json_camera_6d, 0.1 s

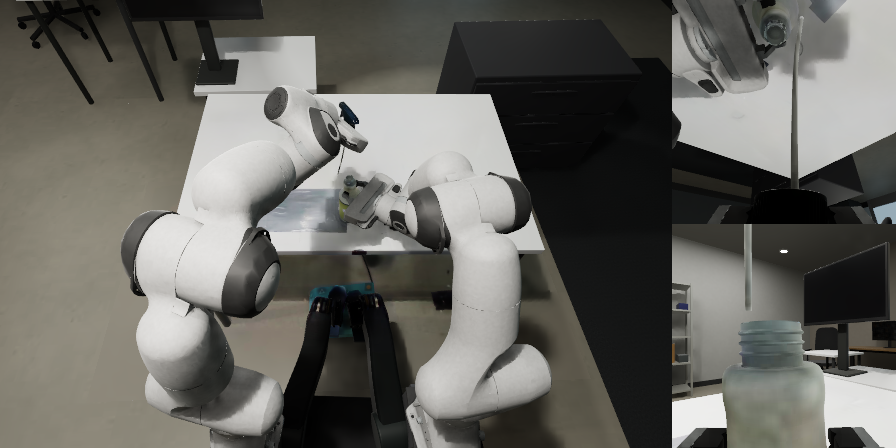R 47 -109 1247, -82 -48 31, 57 -68 46, 43. L 29 -250 1034, 53 -3 85, -65 -65 39, 33. Camera 1122, 1 -56 -83
{"right": {"position": [0.047, -0.109, 1.247], "rotation": [0.011, -0.558, -0.830, 0.569, -0.679, 0.464], "gripper": 0.043}, "left": {"position": [0.029, -0.250, 1.034], "rotation": [-0.539, 0.760, 0.363, -0.652, -0.649, 0.391], "gripper": 0.033}}

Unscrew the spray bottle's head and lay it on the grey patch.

{"right": {"position": [0.053, -0.110, 1.243], "rotation": [0.011, -0.564, -0.826, 0.567, -0.677, 0.469], "gripper": 0.000}, "left": {"position": [0.006, -0.253, 1.039], "rotation": [-0.655, 0.726, 0.209, -0.626, -0.677, 0.387], "gripper": 0.000}}
